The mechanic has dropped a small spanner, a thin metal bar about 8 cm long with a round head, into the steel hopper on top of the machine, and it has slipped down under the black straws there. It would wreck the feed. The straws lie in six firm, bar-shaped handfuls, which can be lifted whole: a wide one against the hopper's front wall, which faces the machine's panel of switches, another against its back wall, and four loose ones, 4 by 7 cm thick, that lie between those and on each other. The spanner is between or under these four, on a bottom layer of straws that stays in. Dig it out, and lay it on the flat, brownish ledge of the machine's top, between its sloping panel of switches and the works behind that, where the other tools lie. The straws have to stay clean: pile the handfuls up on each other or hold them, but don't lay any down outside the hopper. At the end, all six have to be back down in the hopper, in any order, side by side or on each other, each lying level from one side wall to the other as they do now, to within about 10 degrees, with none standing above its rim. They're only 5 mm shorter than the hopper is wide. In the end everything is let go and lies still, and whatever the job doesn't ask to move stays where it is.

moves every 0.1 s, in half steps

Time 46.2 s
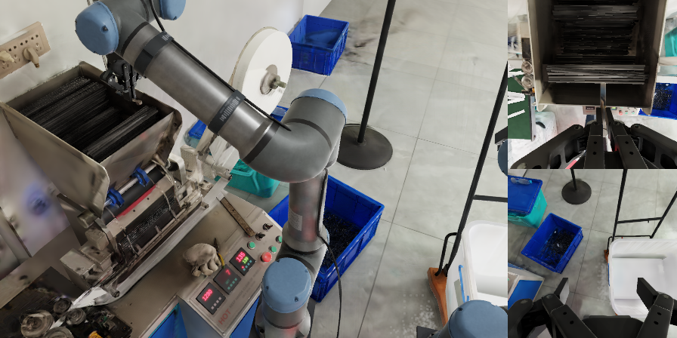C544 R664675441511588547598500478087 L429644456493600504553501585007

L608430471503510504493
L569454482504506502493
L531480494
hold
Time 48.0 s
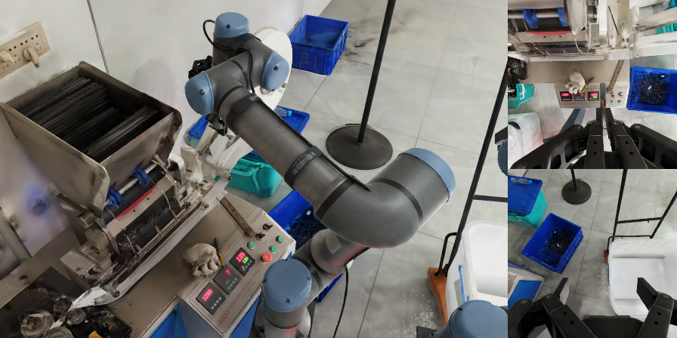C544 R664675441511588547598500478087 L483683466487599508556501583007

L600620486503500504493
L583602484
L563578484
L538548489
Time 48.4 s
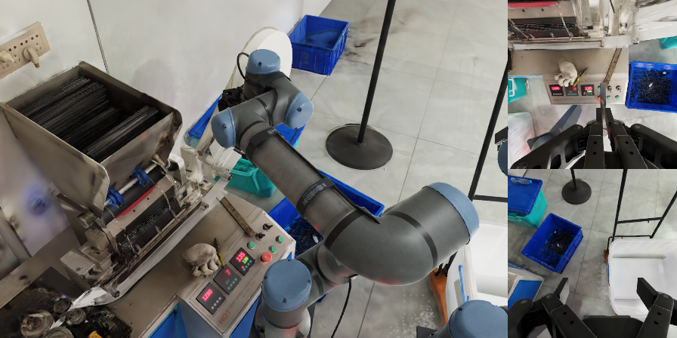C544 R664675441511588547598500478087 L496700463486599509556500583007

L517522494
L504506499
hold
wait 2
L495508505
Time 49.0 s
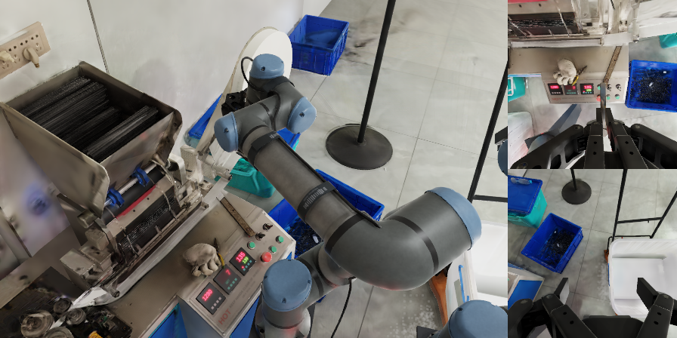C544 R664675441511588547598500478087 L498702463486599509556500583007

L481528522
L460558543498500498493
L440592563497500496493
L426624573495500495493
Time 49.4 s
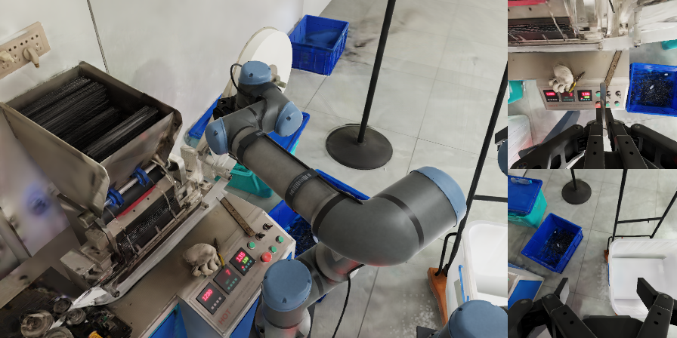C544 R664675441511588547598500478087 L490714471487599508556501583007

L420652575493500495493
L421676567491500495493
L427694555491500493493
L435706538491500493493
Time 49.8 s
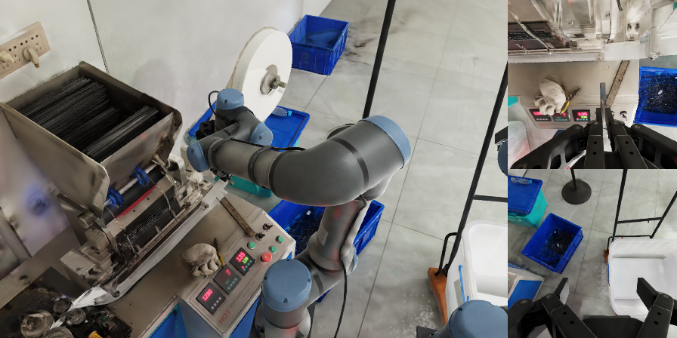C544 R664675441511588547598500478087 L476746484490599503556503583007

L447708520491500493493
L464702501491500493493
L477688489493500493493
L489664478495500493493
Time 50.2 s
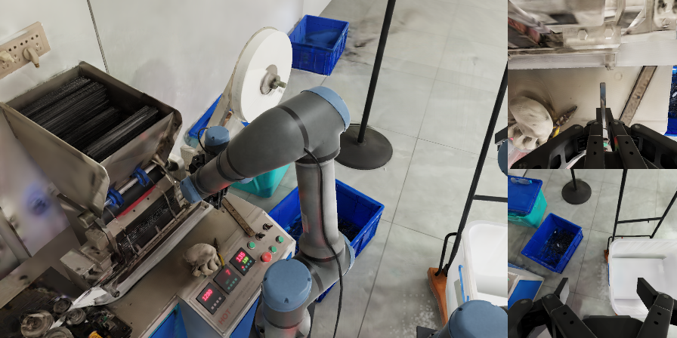C544 R664675441511588547598500478087 L469782484495600498556505583007

L497636475495500495493
L503600476497500496493
L502562484
L501526490
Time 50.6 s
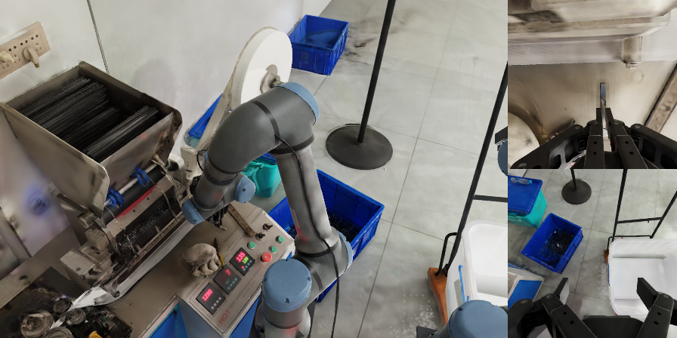C544 R664675441511588547598500478087 L469799481497600496556505583007

L500508496
hold
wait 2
L502508498
L502516498498500500493
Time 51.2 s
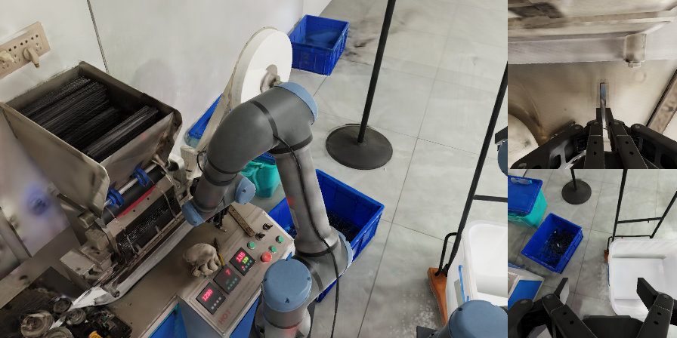C544 R664675441511588547598500478087 L469800480497600496556505582007

L502514500
L500506500
L498500502500498500533
L498500502500498500533
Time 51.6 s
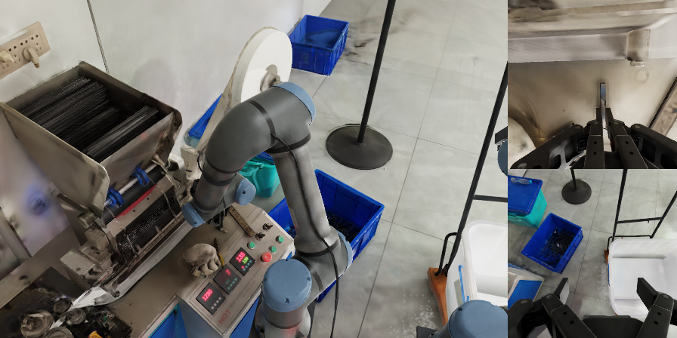C544 R664675441511588547598500478087 L470801480497600495556505583013

L498500502500500500533
L500500502500500500522
L500500500500500500509
hold
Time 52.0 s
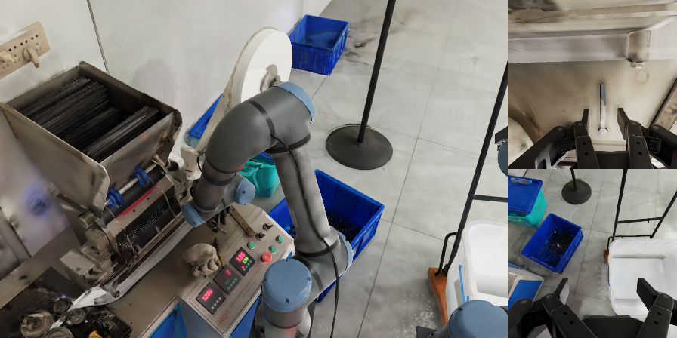C544 R664675441511588547598500478087 L469801480497600495556505583040

hold
hold
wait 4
L504454497500500500511
L509408493500500500511
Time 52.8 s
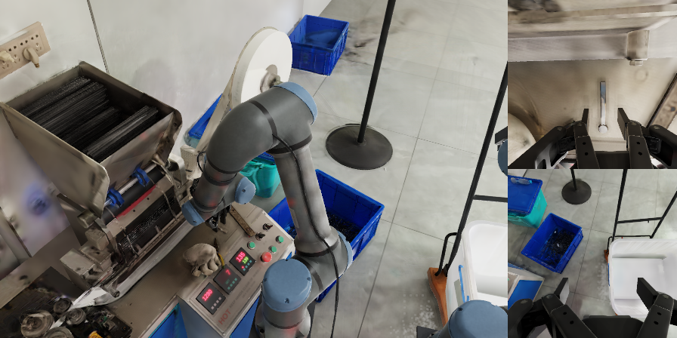C544 R664675441511588547598500478087 L470797480497600495556506583046

L515374490500500500540
L520378488500500500537
L515422494500500500536
L506466499500500500523
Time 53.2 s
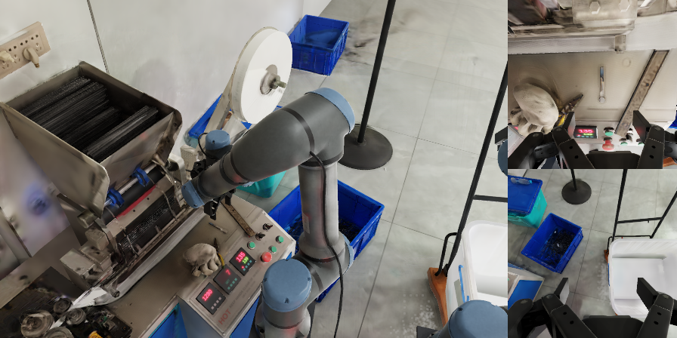C544 R664675441511588547598500478087 L473779478497600495556506583083

L500500500500500500510
hold
hold
hold
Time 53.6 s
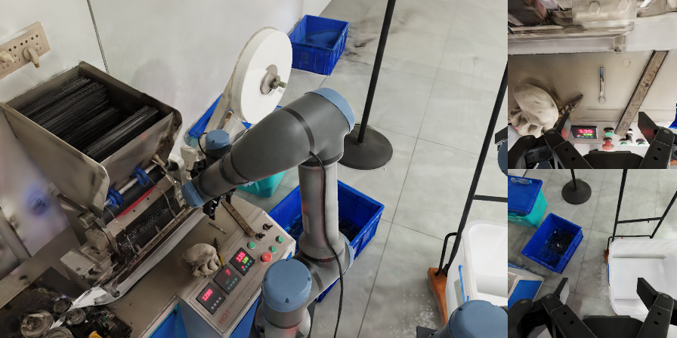C544 R664675441511588547598500478087 L473779478497600495556506583088

hold
hold
hold
hold
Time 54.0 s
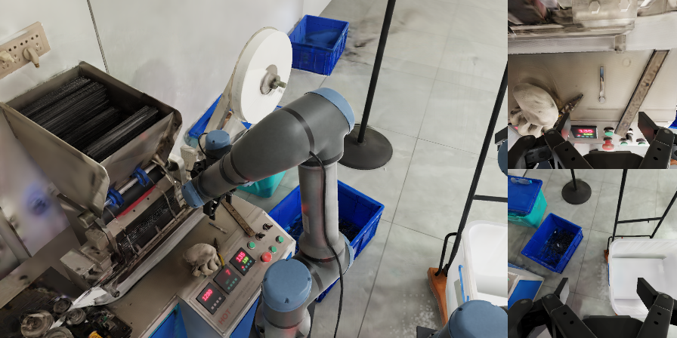C544 R664675441511588547598500478087 L473779478497600495556506583088

hold
hold
hold
hold
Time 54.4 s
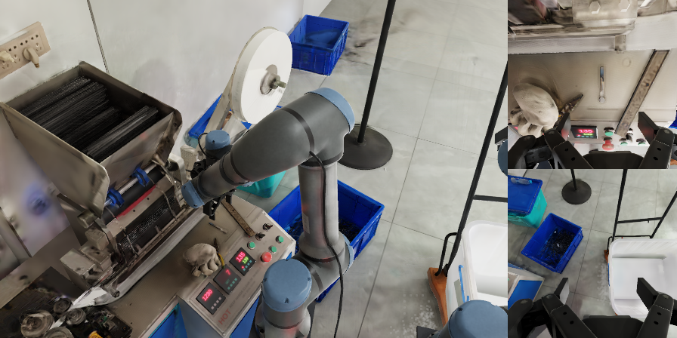C544 R664675441511588547598500478087 L473779478497600495556506583088

done
